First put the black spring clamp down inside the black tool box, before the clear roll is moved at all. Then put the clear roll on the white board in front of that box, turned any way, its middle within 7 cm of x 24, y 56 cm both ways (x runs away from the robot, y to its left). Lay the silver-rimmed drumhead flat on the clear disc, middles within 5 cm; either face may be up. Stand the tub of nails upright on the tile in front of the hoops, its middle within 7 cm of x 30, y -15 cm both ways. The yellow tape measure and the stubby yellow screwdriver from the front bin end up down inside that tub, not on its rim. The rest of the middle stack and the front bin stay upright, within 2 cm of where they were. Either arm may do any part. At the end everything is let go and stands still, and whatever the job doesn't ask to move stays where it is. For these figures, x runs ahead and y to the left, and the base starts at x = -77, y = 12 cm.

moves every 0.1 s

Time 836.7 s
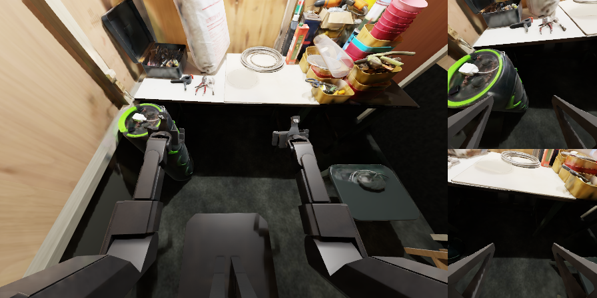C560 R571629346509552585599486498099e577606227 L433627346488552584599516504099e428605228

R506496494 L498498492498504500500 B500500498
R512491488 L497495485496507500500
R528482473500500499500 L486489466491514501500
R543476461 L482484452487520500500
R550468456502502497500 L471478446488521504500
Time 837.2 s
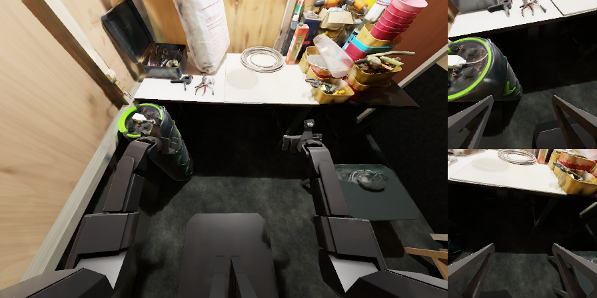C560 R582624334509555583599486498100e584604217 L431626331511568572597509476099e414600219

R549465456502502497500 L475477447488522503500
R545464456 L479479448488522502500
R547465456501501497500 L479482449487521502500
R548466455500501496500 L483488463491515503500
R546466456501500496500 L487492477495510503500
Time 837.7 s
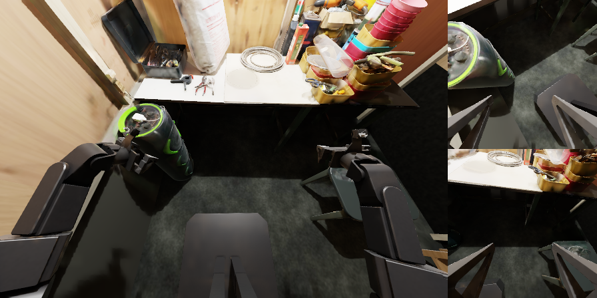C560 R606610312512555583599486495100e599593195 L421617307533581548582500443099e390582209

R546466455500501496500 L498496489497505500500
R546468455500501497500 L498500496
R545467456500500497500
R547468456499501496500
R545469458500501496500
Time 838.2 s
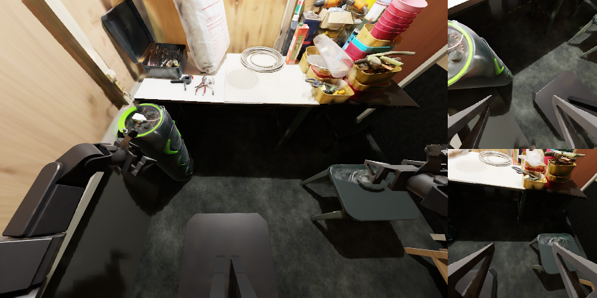C560 R629596290514556582598484494100e608576175 L421617306534582546581499441099e388581208

R543470460500501497500
R534480469499501497500
R526487479499501497500 L502500498
R510493492 L501500499
R505497497
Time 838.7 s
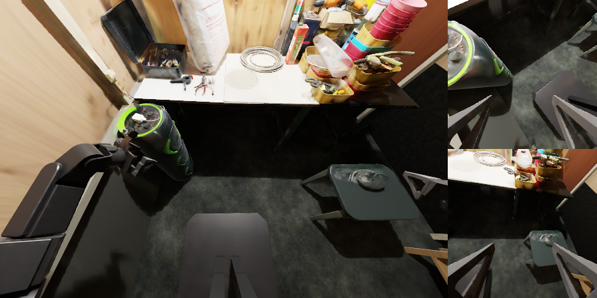C560 R640589278517556581598481493100e610565165 L422617305534582546581499441099e388580208

R501498501
R501498501
R501498501
R500498501
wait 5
B505500500
B510500500
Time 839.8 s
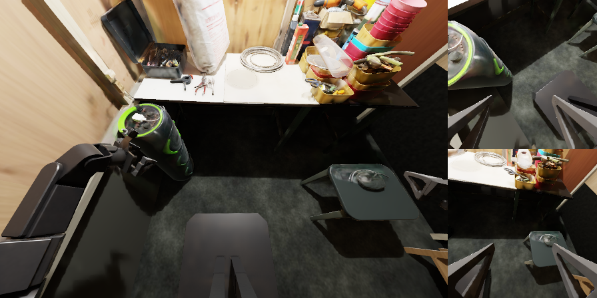C560 R640588279517556581598481493100e611564166 L422617305534582546581499441099e388580209

B515501500
B519501499
B520501499
B520501499
B520501499
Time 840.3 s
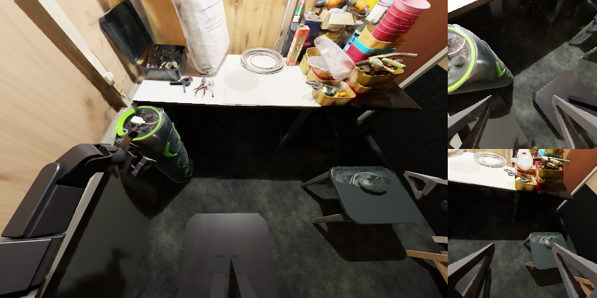C560 R644585283517556581598481493100e614561170 L426614311534582545580499441099e392577214

B520501500
B520502499
B520502499
B520502499
B520502499
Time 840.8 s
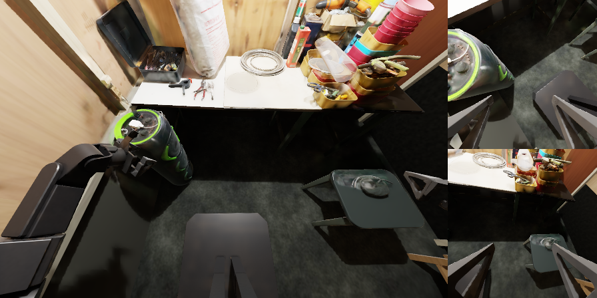C560 R645588288517556581598481493100e615564174 L426617315534582545581499441099e393580217

B520502499
B520502499
B520502499
B520502499
B520502499
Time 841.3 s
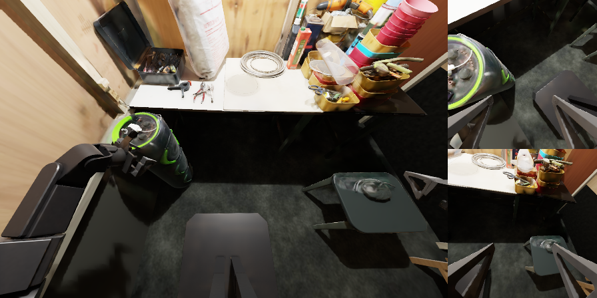C560 R644589281518556581598481492100e613565168 L426618310535582545580499440099e391581214

B520502499
B520502500
B520502500
B520502499
B520502499
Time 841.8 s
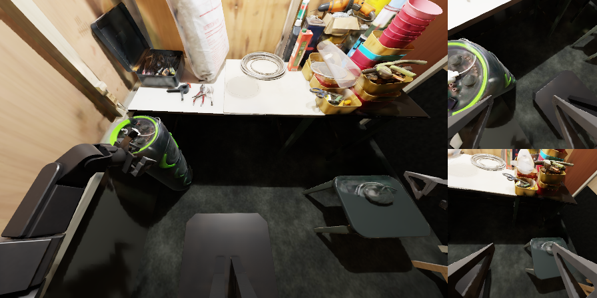C560 R643593281518556581598481492100e611569168 L424622311535582545580499440099e389585214

B520502499
B520503499
B520503499
B520503499
B520502499
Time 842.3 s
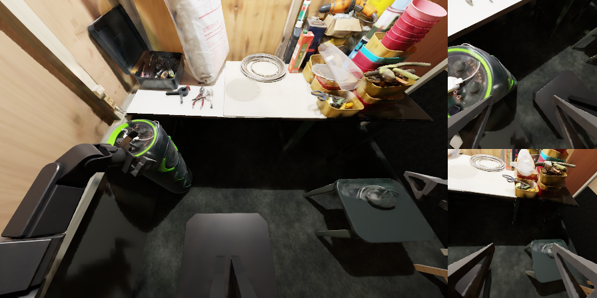C559 R644592284517556581598481493100e614568171 L425621312534582545581499441099e392584215

B520502499
B520502499
B520502499
B520502500
B520502499
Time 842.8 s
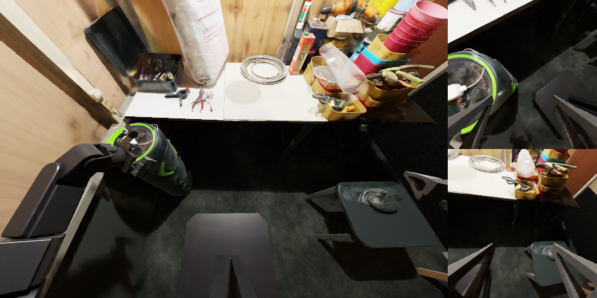C559 R643589283518556581598481492100e611565170 L424618313535582545580499440099e389582216

B520502499
B520502499
B520502499
B521502499
B521502499
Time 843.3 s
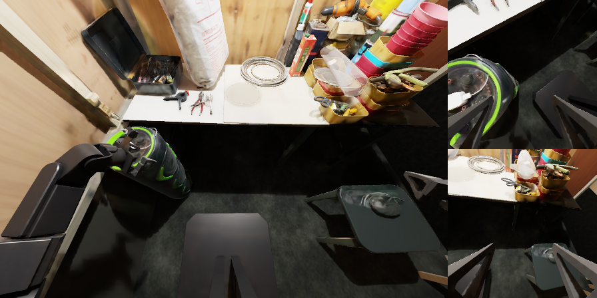C560 R640591284516556581598481493100e611567170 L421619310534582546581499441099e388583213

B521502499
B520502499
B520502499
B520502499
B520503499
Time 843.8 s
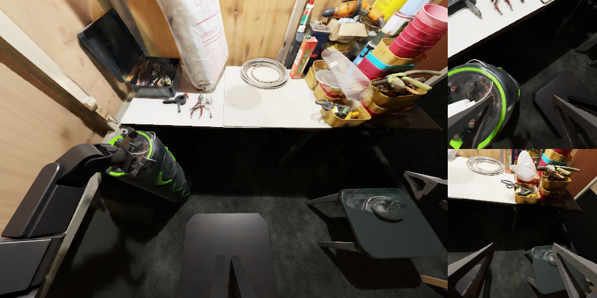C561 R646589281517556581598481492100e615565167 L427618309534582545580499440099e393581212

B520503500
B520503499
B520502499
B520502499
B520502499
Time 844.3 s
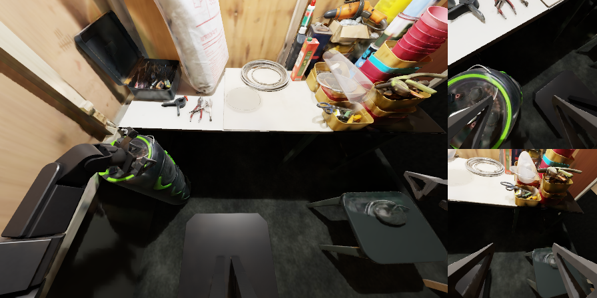C559 R643589286516556581598481493100e613565173 L424618312534582546581499441099e391581215

B520502499
B520502499
B520502499
B520502500
B520502500
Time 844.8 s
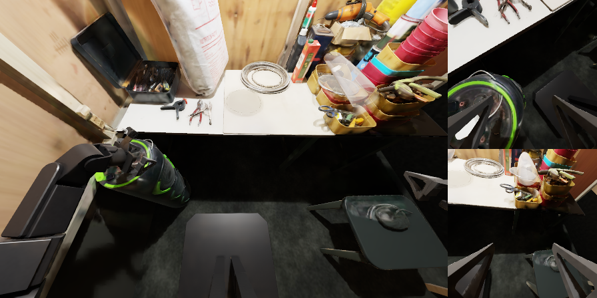C560 R644588282517556581598481492100e613564169 L425617311534582545580499440099e391580214

B520502499
B520502499
B520502499
B520502499
B520502499
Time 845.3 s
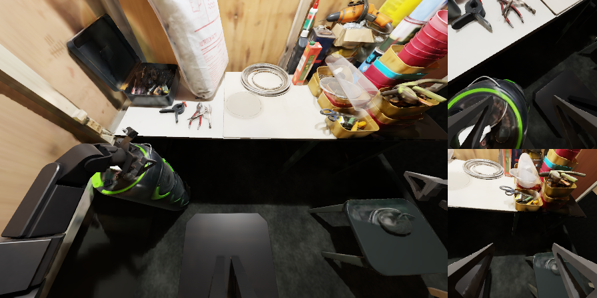C560 R643590282517556581598481493100e612566168 L424619310534582545580499441099e390582213

B520502499
B520502499
B520503499
B520503499
B520503499
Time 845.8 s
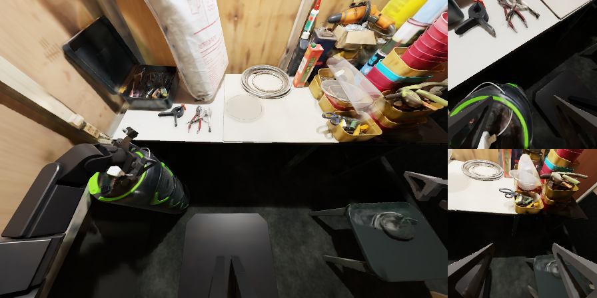C560 R643589280517556581598481493100e613566166 L424618307534582546581499441099e391582209

B520502499
B520502499
B520502500
B520502499
B520502499
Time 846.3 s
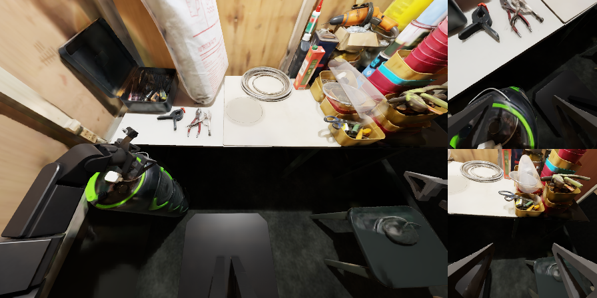C560 R647588283517556581598481493100e616564169 L428617311534582545580499441099e394581214

B520502499
B520502499
B520502499
B520502499
B520502499
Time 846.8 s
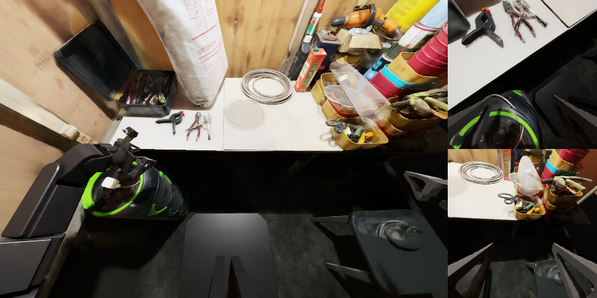C560 R642588282517556581598481493100e612564169 L423617310534582545580499441099e390580213

B520502499
B520502499
B520502499
B520502500
B520502499
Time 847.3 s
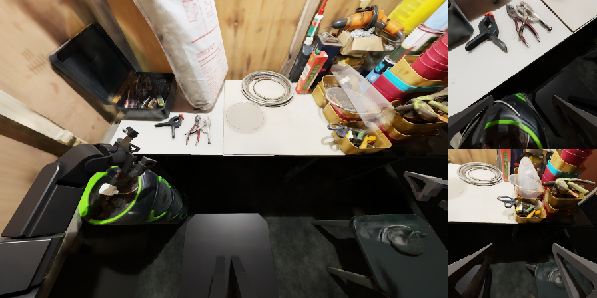C560 R644591282517556581598481492099e613567169 L425620311534582545580499440099e391583214

B520503499
B520503499
B520503499
B520502499
B520502499
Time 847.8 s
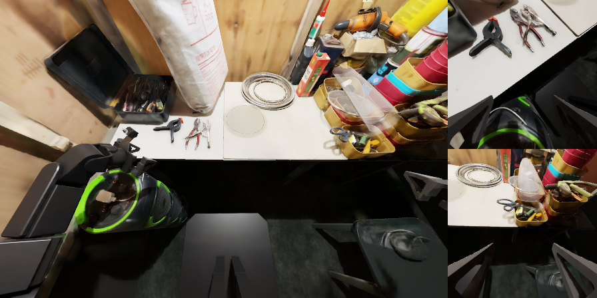C560 R645589277517556581598481492099e614565164 L426618306534582545580499440099e392581209

B520502499
B520502499
B520502499
B520502499
B520502499
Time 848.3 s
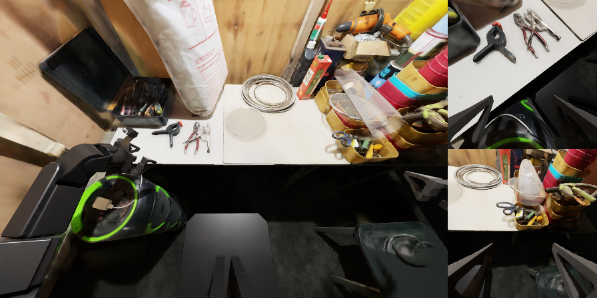C559 R647591286518556581598481492099e616567173 L429620316535582545580499440099e394583219

B520502500
B520502500
B520502499
B520502499
B520502499
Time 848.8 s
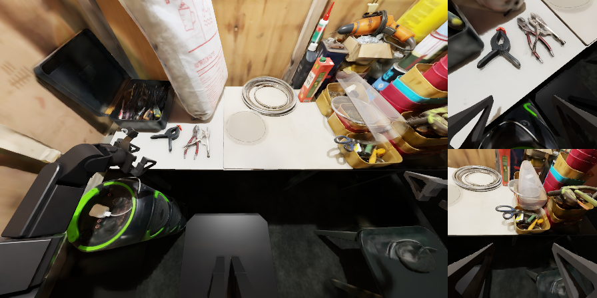C560 R643590283516556581598481493099e614566170 L424619310534582546581499441099e391583213

B520502499
B520502499
B520502499
B520502499
B520502499
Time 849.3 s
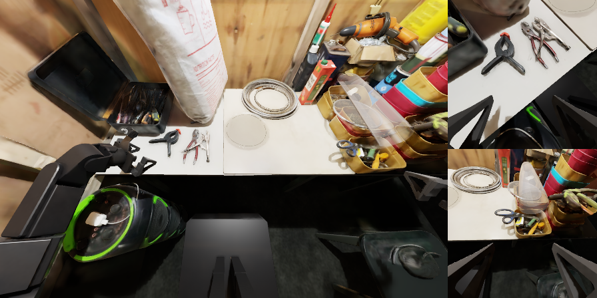C560 R643588284517556581598481493099e613564170 L424616311534582545581499441099e391580214

B520502499
B520502499
B520502499
B520503499
B520503499
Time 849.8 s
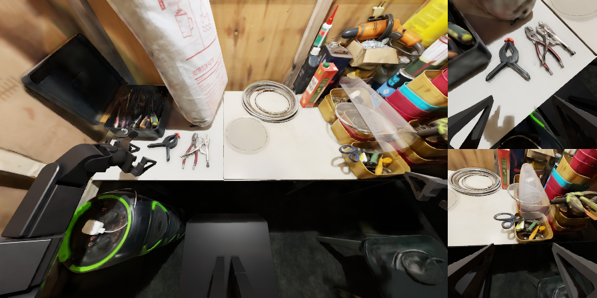C560 R645591282517556581598481492099e614567169 L427620310534582545580499440099e392583213

B520502499
B521502499
B521502499
B521502499
B520502499
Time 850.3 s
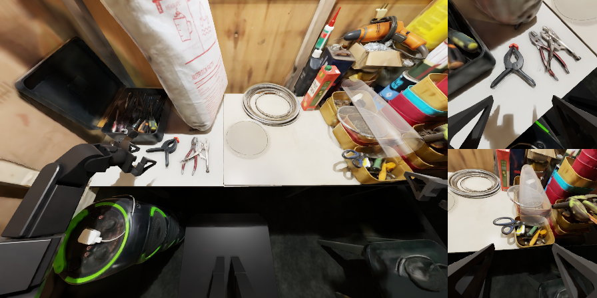C560 R642587282516556581598481493099e612563169 L423616309534582546581499441099e390579211

B520502499
B520502499
B520502500
B520502499
B520502499
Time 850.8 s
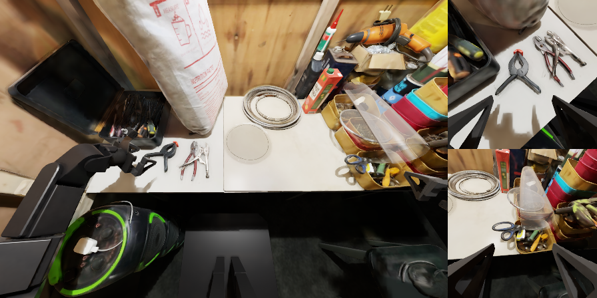C560 R643588281518556581598481492099e611564168 L424617311535582545580499440099e390581214

B520502499
B515502499
B510502500
B505501500
hold
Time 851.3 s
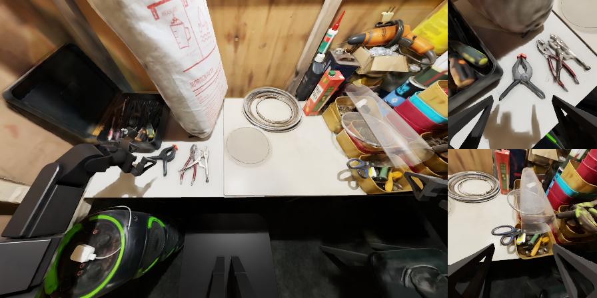C560 R645588284517556581598481493099e615564170 L426617311534582545581499441099e393581213

hold
hold
L504507504501497501500
L508514508502495501500
L522528515502491500492
L529541522502487502492
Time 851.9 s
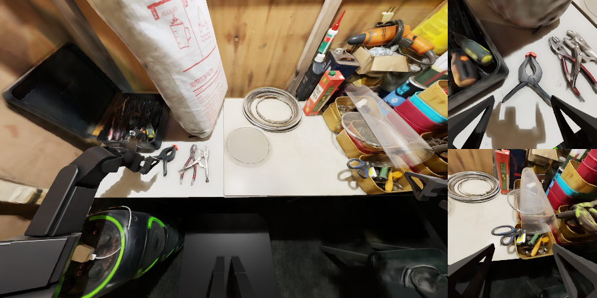C560 R645588283517556581598481493099e615564170 L426624315521583552587508451093e398586214

L532537521502491498490
L524532516500494498494
L509526515499497500500
L509521514
L506516510
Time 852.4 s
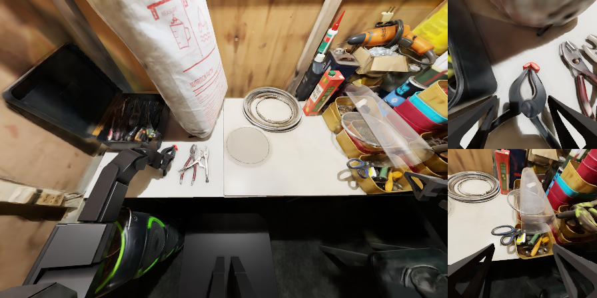C560 R645588283517556581598481493099e615564170 L433637323518582555591508458084e409594220

L508513505
L506507502499500499492
L505503502500500499492
L506501502500500499485
L505502501500500499485
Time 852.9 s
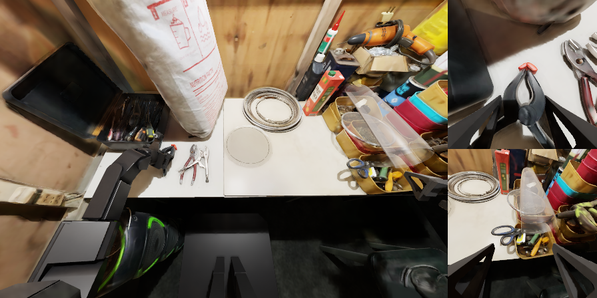C560 R645588283517556581598481493099e615564170 L434639324518582555591508458068e410595221

L506501502500500499485
L505502501500500500485
L504501501500501500492
L503502499499501499492
L501494499500500499492
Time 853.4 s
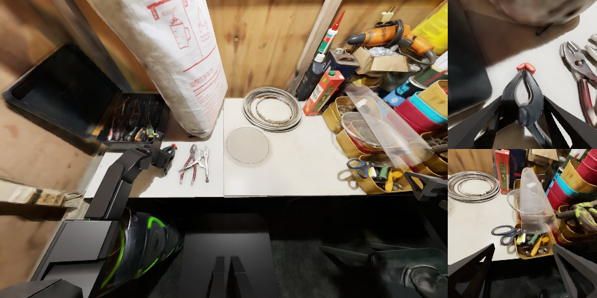C560 R645588283517556581598481493099e615564170 L435639324518582555591507458065e410595222

L500487499
L499467498
L498449498
L497437501505500501490
L493437500505500502490
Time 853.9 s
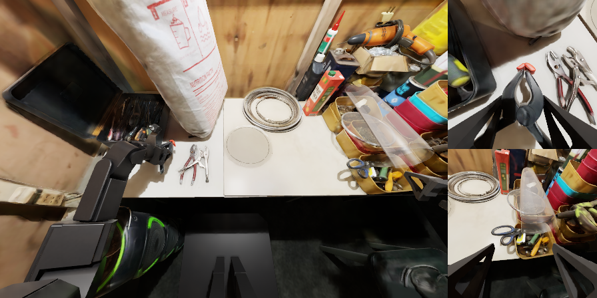C560 R645588283517556581598481493099e615564170 L437624321520584550591504458065e409595222

L495450502505500501490
L495461505505500501490
L496478503503500501490
L495487503504500501490
L494491502
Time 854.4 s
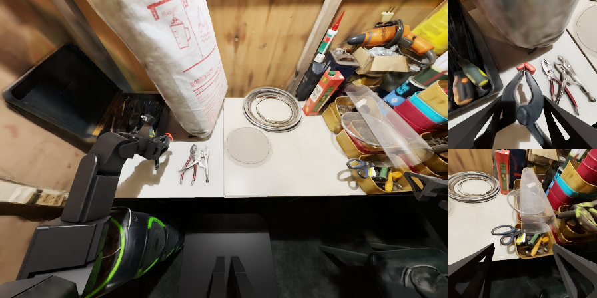C560 R645588283517556581598481493099e615564170 L437614322521583553590505458065e407593223

L493492501
L494493501
L494493501
L496495500
L498497500
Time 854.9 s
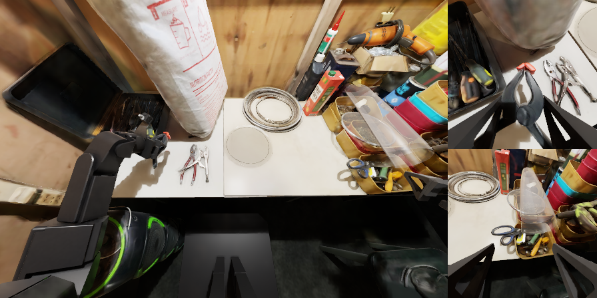C560 R645588283517556581598481493099e615564170 L435613322519582554591506458065e406593223

hold
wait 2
L494499505500497500490
L488499511499495500490
L475499525499490500490
L463498538500485500490
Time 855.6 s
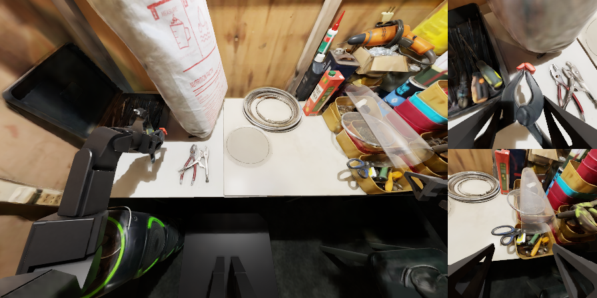C560 R645588283517556581598481493099e615564170 L429611328515581556594506466065e406593227

L455500544499482500490e496494534
L455502544498481500490e496492537
L454503543498482501490
L459504544498483500490
L459507543497483500490
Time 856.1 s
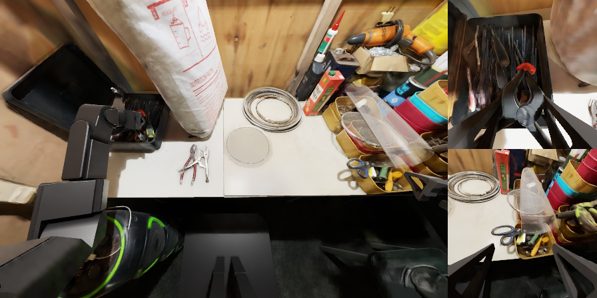C560 R645588284517556581598481493099e615564170 L404608350494581558600508500065e405589245

L461507544497483499490
L463509541497484498490
L468512539497485498490
L478522529496489499490
L489529521496494498490
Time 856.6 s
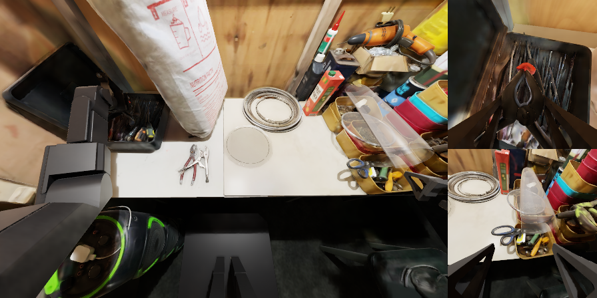C560 R645588284517556581598481493099e615564170 L385609368479580556596507526065e406581264

L496536511495498499490
L500537507496500499490
L503528505497501499490
L504520504496501499490
L505509504
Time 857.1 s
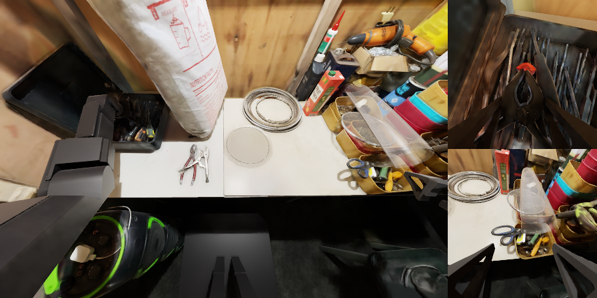C560 R645588284517556581598481493099e615564170 L382621371480582553596506527065e407579268

L506504504
L507503503
L507502503
L507502503
L507502503
L506502502
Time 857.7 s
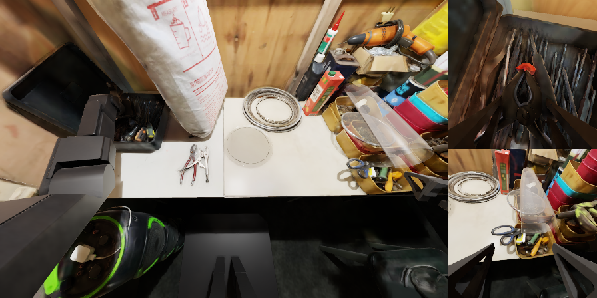C560 R645588284517556581598481493099e615564170 L384621371480583553596506526065e407579269

L502502501
hold
hold
hold
hold
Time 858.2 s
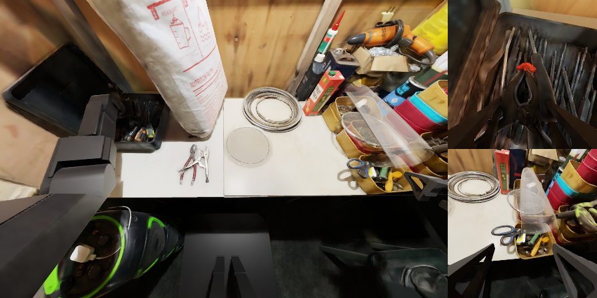C560 R645588284517556581598481493099e615564170 L384621371480583552596506526065e408579269

L500499500501500500524
L500500500501500500524
L500501499500500500517
L500502499
hold
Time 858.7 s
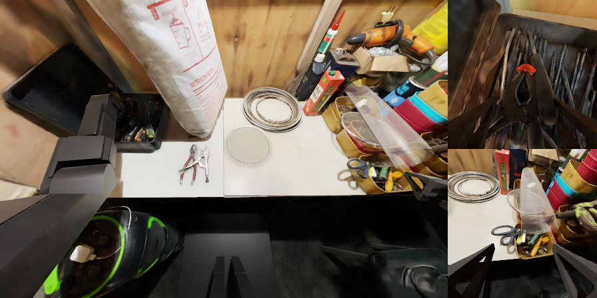C560 R645588284517556581598481493099e615564170 L384621372480583553596506526087e408579269

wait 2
L501493497
L502485495
L502465490
L502455482
L502454471506501500500
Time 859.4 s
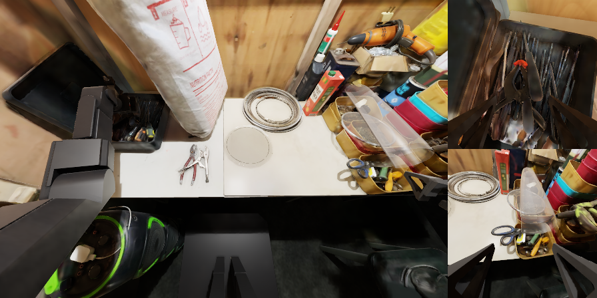C560 R645588283517556581598481493099e615564170 L388610366482584551597506525087e407582264

L501456461508502500500
L503469446508503501500
L506474441509504500500
L507476438508505500500
L505473439509504501500
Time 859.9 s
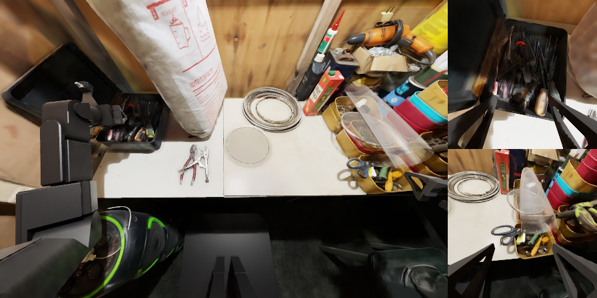C560 R645588284517556581598481493099e615564170 L392598340488578561598500519087e403589237

L505473439509504501500e489499433
L506477438509504501500e490494429
L504481436508503504500
L506482436508502503500
L509482436509502502500
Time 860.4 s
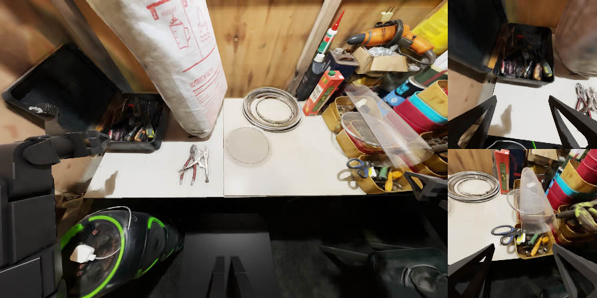C560 R645588283517556581598481493099e615564170 L396590309491569572599500513087e404587202

L509485435508502501500
L508487435507502501500e527480423
L506486435507501502500
L507488437506501502500
L505489440506501501500
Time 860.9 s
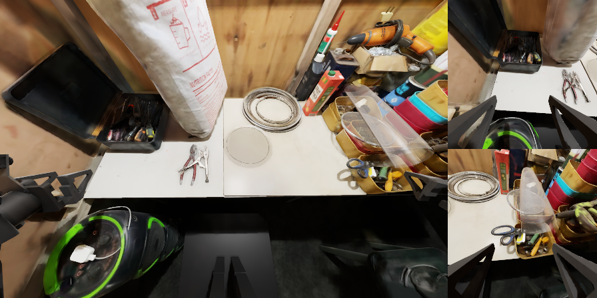C560 R645588283517556581598481493099e615564170 L401584279495557582600499507087e419578168

L502491456504500501500
L498495469
L500494488
L500496496
L500498498
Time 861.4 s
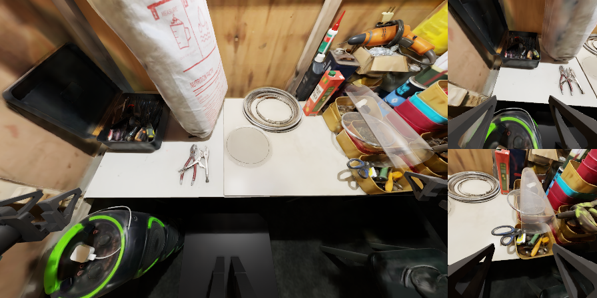C560 R645588283517556581598481493099e615564170 L402583269494555583600500508087e428571156

L500497498
L500497498
L500498498
hold
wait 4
R501504507500501500489
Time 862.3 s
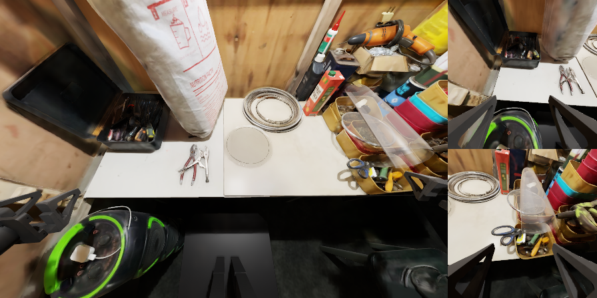C560 R645588283517556581598481493097e615565171 L402582269494555583600500508087e428571156

R501509514500501500489
R502519529500500500466
R504526541500500501471
R505528545500500501470
R507528541500500501486
